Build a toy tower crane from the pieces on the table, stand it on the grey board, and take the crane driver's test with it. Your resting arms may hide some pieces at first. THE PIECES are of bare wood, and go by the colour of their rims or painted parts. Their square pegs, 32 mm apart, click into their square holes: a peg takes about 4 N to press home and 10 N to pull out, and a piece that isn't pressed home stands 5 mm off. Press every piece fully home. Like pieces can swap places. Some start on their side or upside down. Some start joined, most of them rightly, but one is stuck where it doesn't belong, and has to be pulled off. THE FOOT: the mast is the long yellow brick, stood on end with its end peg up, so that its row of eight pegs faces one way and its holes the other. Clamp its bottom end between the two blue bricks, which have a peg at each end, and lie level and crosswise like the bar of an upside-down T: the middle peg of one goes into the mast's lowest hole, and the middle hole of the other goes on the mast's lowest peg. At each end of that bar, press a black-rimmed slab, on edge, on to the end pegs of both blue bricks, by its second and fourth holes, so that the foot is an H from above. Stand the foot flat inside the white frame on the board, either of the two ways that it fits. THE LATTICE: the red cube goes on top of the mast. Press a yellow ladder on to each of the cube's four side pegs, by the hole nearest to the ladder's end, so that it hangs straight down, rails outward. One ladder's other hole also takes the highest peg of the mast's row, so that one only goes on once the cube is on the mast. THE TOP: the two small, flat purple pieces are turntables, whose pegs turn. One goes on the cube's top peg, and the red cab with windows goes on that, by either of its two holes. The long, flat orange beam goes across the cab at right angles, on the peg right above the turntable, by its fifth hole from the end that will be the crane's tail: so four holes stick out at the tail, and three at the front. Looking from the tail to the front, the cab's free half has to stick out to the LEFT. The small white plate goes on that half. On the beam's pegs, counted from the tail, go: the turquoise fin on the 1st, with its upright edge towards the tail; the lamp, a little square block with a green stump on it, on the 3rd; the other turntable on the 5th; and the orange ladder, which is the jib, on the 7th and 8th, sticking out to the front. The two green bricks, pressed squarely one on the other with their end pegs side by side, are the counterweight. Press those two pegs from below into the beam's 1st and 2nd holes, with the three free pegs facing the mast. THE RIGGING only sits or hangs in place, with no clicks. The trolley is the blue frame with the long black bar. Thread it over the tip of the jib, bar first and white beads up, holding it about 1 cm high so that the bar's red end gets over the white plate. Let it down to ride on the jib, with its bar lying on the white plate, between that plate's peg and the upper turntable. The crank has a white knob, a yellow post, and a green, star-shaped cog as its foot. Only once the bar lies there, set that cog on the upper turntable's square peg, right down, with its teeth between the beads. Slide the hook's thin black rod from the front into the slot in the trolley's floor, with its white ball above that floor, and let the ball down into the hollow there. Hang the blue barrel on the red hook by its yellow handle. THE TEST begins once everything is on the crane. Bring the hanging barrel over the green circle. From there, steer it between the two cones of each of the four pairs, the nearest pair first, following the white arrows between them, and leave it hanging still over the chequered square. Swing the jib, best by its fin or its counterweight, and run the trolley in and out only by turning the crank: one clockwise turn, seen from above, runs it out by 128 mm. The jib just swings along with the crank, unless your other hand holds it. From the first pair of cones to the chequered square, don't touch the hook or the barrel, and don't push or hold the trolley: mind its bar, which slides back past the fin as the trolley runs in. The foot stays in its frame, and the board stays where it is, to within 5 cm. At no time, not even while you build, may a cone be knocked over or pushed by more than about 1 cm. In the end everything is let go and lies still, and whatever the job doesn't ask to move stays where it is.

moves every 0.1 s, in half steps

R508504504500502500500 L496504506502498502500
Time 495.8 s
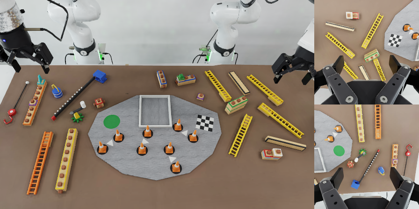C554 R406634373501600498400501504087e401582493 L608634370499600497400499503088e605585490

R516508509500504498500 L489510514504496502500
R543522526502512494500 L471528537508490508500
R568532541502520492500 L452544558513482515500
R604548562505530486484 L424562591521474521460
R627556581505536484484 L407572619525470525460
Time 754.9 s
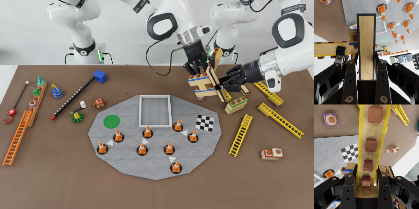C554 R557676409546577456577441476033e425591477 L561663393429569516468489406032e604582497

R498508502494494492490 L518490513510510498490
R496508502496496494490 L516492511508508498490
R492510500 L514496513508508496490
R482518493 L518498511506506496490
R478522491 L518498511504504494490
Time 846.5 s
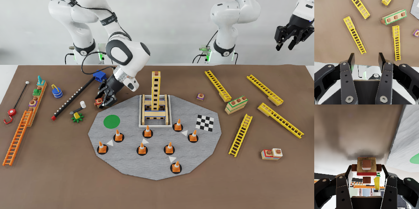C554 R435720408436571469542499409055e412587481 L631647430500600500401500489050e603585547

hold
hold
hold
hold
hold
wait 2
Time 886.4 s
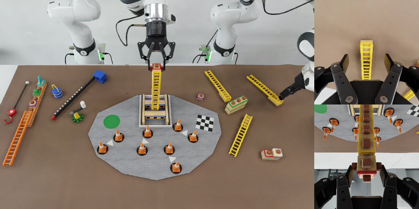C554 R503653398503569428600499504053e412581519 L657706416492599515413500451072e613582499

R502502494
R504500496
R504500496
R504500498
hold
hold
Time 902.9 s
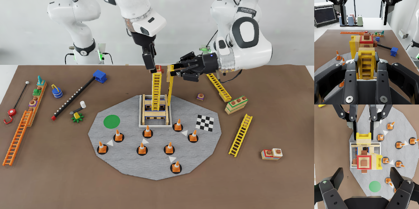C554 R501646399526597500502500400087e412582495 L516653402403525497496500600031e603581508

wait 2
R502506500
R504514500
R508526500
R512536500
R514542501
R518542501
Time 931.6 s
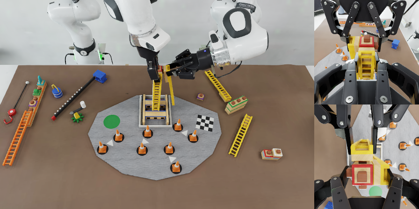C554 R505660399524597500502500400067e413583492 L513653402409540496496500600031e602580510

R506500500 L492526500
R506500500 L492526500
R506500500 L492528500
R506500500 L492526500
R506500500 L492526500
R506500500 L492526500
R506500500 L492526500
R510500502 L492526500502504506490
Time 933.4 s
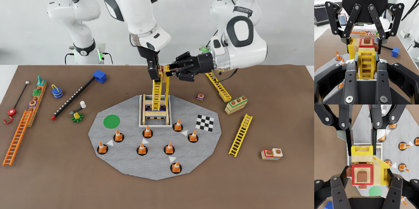C554 R505660399524597500502499400067e413583492 L512654402404527495495499600031e602581508

R528498503 L478494503500504508490
R528498503 L474494505500502508490
R528498503 L472494505500500508490
R528498503 L470492507498500506490
R528498503 L468492507498500502490
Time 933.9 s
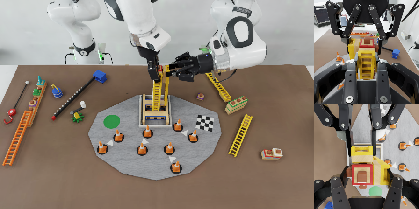C554 R505660399524597500502499400067e413583492 L512654402403525494494499600031e602581508

R530496503 L470492507
R530496505 L470492507498504498490
R530496505 L470492507498506498490
R530496505 L470492507500510498490
R530496505 L470492507500510500490
R530496505 L470492507500510502490
R530496505 L470492507500508502490
R530496505 L470492507500506502490
R530496505 L470492507500506502490
R530496505 L470492507500506502490
R530496505 L470492507500506502490
R530496505 L470492507500506502490
R530496505 L470492507500506502490
R530496505 L470492507500506502490
R530496505 L470492507500506502490
R530496505 L470492507500506502490
R532496505 L468492505498508502490
R534496505 L466494505498510502490
R536496505 L464494503498510504490
R538496505 L462496501498510506490
R538496505 L464496501498508506490
R538496505 L464496501498504506490
R540496506 L466496501498504502490
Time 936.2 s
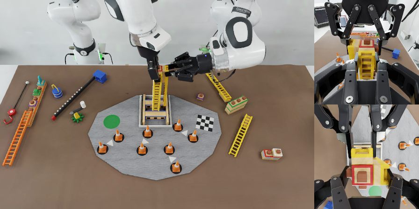C554 R505660399524597500502499400067e414583492 L511654402403525495495500600031e601581507

R540496506 L466496501498504500490
R540496506 L466496501498508500490
R540496506 L466496501498510500490
R540496506 L466496501498510502490
R540496506 L466496501498508502490
R540496506 L466496501498508502490
R540496506 L466496501498508502490
R540496506 L466496501498508502490
R540496506 L466496501498508502490
R540496506 L466496501498508502490
R540496506 L466496501498508502490
R540496506 L466496501498508502490
R540496506 L466496501498508502490
R532496505 L474496499500508502490
R524498503 L482496497500508502490
R516498503 L490496498500506502490
R508500502 L498498496
R502500500 L506496496
R494500500 L512496496
R494500500 L512496496
R494500500 L512496496
R494500500 L512496496
R494500500 L512496496
R494500500 L510496496
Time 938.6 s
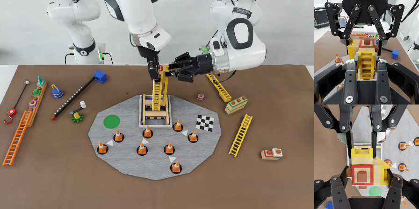C554 R505660399524597500502499400067e414583492 L511654402403524496496499600031e601581506

R492502500 L510498496
R490502500 L508498498
R488502500 L506498498
R488502500 L506498498
R486502499 L504498498
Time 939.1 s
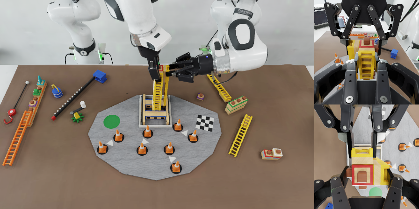C554 R506660399525597500501499400067e414583492 L512653402403524498498500600031e601581506

R486502499 L504498498
R486502499 L504498498
R488502500 L500500498
R492502500 L498502498
R494504500 L496502498
R496502500 L494504498
R496502500 L494502498500498498514
R496502500 L494502498500498498513
R496502500 L494502498500498498513
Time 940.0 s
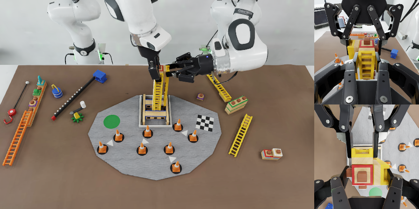C554 R506659399525597500501499400067e414583492 L512653401403524498498500600040e601581505

R496502500 L494504498500498498509
R496502500 L492508504
R496502500 L492512506
R496502500 L496510506
R496502500 L500508506
R496502500 L516504505
R496502500 L534500505
R496502500 L560500506504498494500
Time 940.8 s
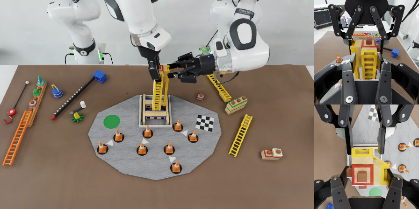C554 R506659399525597500501499400067e414583492 L514653400403525497497500600044e602581506

R496502500 L582496507508498492500
R496502500 L608508506519494481527
R496502500 L624522503527492471527
R496502500 L640546499538486455527
R496502500 L646562494544480444515
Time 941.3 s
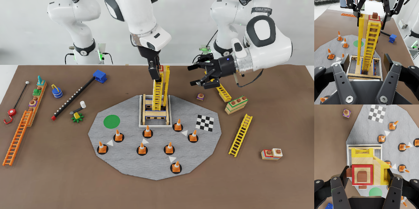C554 R506660399525597500501499400067e414583492 L536659399410544499492486599071e605580509

R496502500 L651574484549472434500
R496502500 L653580472547466430500
R496502500 L653584466543462428500
R496502500 L652588464541458426500
R496502500 L652592460537454425500
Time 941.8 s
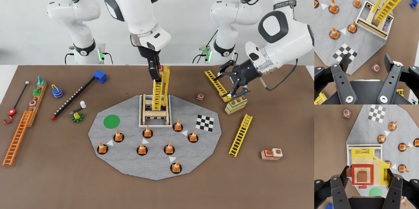C554 R506660399525597500501499400067e414583492 L568674397441581501459469586072e605580509

R496502500 L650598456533452425500
R496502500 L650602452527450425500
R496502500 L648604452523448425500
R496502500 L636604455517452431500
R496502500 L622604459512456438500
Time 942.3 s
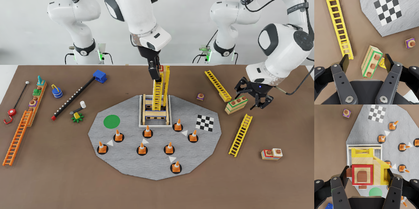C554 R506660399525597500501499400067e414583492 L599692392487599505422487561072e604582500

R496502500 L589598465508466454500
R496502500 L563590472503476468500
R496502500 L535568477501486482500
R496502500 L517548485500492490500
R496502500 L506528488500496494500
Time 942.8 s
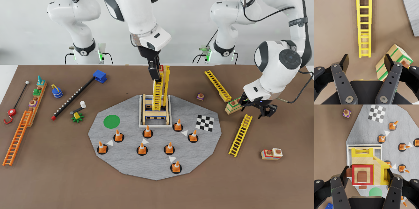C554 R506660399525597500501499400067e414583492 L609705389504600507414499550072e604584491

R496502500 L504514490
R496502500 L502508488
R496502500 L500508488
R496502500 L500508490
R496502500 L500508490
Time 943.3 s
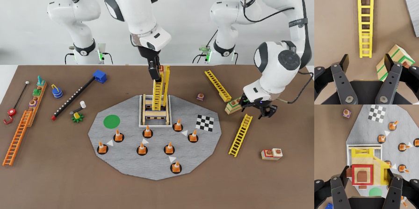C554 R506660399525597500501499400067e414583492 L609706389504600507413500550072e604585490

R496502500 L500510490
R496502500 L498508492
R496502500 L500506494
R496502500 L500504496
R496502500
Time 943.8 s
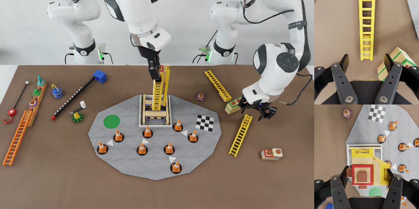C554 R506660399525597500501499400067e414583492 L609707387505600507413501550072e604585489

R496502500
R496502500
R496502500
R496502500
R496502500
R496502500
R496502500
R496502500
R496502500
R496502500
R496502500
R496502500
R496502500
R496502500
R496502500 L500506504
R496502500 L500514504
R496502500 L502534508498502498500
R496502500 L502554508
R496502500 L502564510
R496502500 L502566508
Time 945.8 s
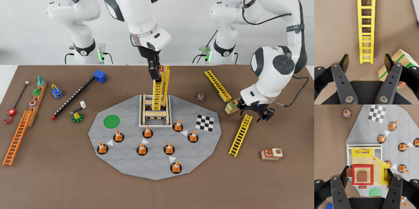C554 R506660399525597500501499400067e414583492 L609713388506600506414502551072e603586487

R496502500 L504558504
R496502500 L504548502
R496502500 L504534500
R496502500 L504524500
R496502500 L504516500500498500472
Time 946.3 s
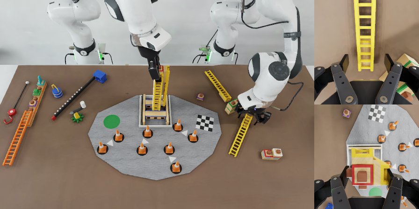C554 R506660399525597500501499400067e414583492 L610719389506600506414502551072e603587484

R496502500 L502512500500498500472
R496502500 L502510500500498500465
R496502500 L502510500500498500481
R496502500 L502510500500498500490
R496502500 L502510500
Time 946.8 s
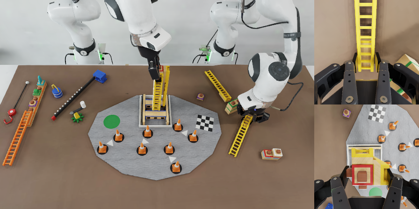C554 R506660399525597500501499400067e414583492 L610719389506600506414502550035e603587484

R496502500 L502508500
R496502500 L502506500
R496502500 L500502500
R496502500
R496502500
R496502500
R496502500
R496502500
R496502500
R496502500
R496502500
R496502500
R496502500
R496502500
R496502500
R496502500
R496502500
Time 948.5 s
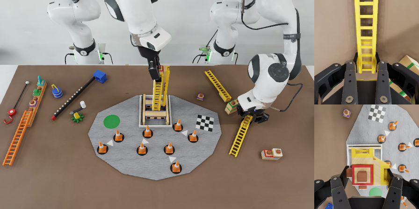C554 R506660399525597500501499400067e414583492 L610721389506600506413502550033e603588483

R496502500 L500498500500500500467
R496502500 L500498500500500500467
R496502500 L500498500500500500468
R496502500 L500498500500500500469
R496502500 L500498500500500500469
R496502500 L500498500500500500469
R496502500
R496502500
R496502500
R496502500
R496502500
R496502500
R496502500
R496502500
R496502500
R496502500
R496502500
R496502500
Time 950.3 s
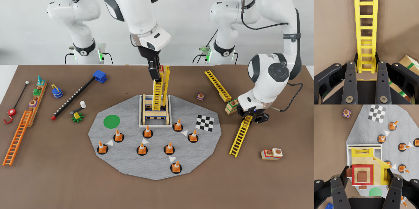C554 R506660399525597500501499400067e414583492 L610720389506600506413502550032e603588483

R496502500500498500514 L500494500
R496502500500498500513 L500490500
R496502500500498500513 L500474502
R496500500500498498508 L500460502
R496492500 L494440508498508500490
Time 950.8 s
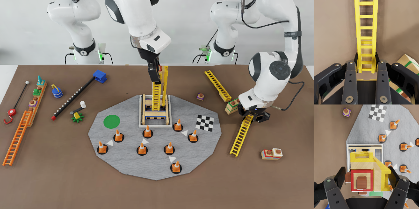C554 R506661399525597500501500400080e414583492 L610717388506600505413503550032e603587486

R496488500 L488424510496514500490
R496486502 L469414517488532500490
R496486502 L455410526480546499490
R496488502 L436410540472564495490
R496488504 L424412547464576493490
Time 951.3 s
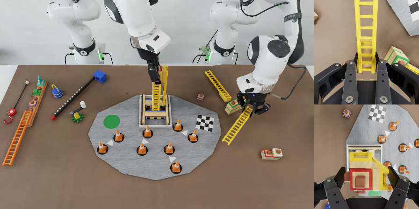C554 R506661399526596500502500400080e413583492 L603701388506600493427510568032e603582500

R496488504 L416414553458584486490
R494486506 L414416555457588482490
R490476506 L416416555457588476490
R486464505 L416414553457586472490
R482448503504504502500 L418414549455584466490
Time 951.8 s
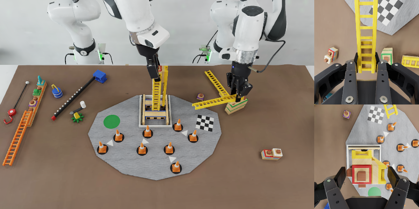C554 R505656399527596499502498400080e413583494 L585684395506592463474538589032e605581525

R478436501504506502500 L416414547455582462490
R478436495510522498480 L414416547456580456490
R478438491514536495480 L414416547456576452490
R481450483522558493481 L404424550456572446490
R481458477528572491500 L396434550456570442490
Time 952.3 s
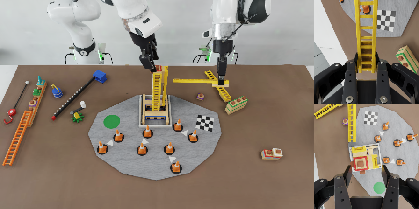C554 R502644397531595499483505401060e412582496 L566668402505576435530561573032e605585545

R483464473534580489500 L382448554454564436490
R485468471539586487500 L374460551455560432490
R485472471541588488500 L368470551453552430490
R487476471543588488500 L362474551453548428490
R485486479547586488500 L358472547451542426490
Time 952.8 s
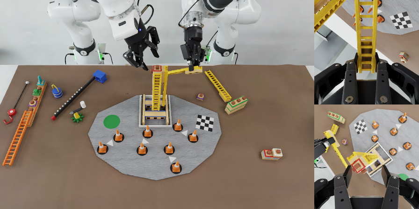C554 R499637392540592501437528428060e411582495 L539663413504553415578552535032e593592558

R483494485549586488500 L352464544451540424490
R476504493551584488500 L354460536451532422490e424548539
R472510501551582488500 L355456532451526422490e429542525
R472516507546572492500 L369458515456520434490
R469518513542564494500 L386464498464516445490
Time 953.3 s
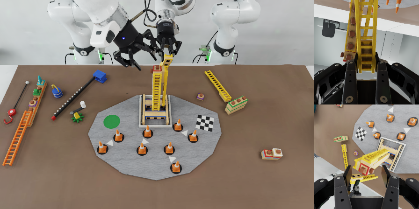C554 R496636389551586504417550477060e409582495 L512659421504524403599515507032e580600565

R475516515530548497500 L423472469476510459490
R479514515522534501500 L452478450485506471490
R485512513514522503500 L474480447491502484490
R492510512510514502500 L484484453494502490490
R492510508506510502500 L483488469498504494490
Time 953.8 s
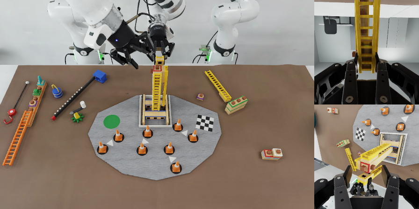C554 R494636390553585505415553495060e409582497 L507657414505515401600502506032e570602562

R492512506506508502500 L481494483498506496490
R492512506506506502500 L480496491500506496490
R494510506504506502500 L480496495e494498492
R496506504 L480496495
R500502504 L482496495
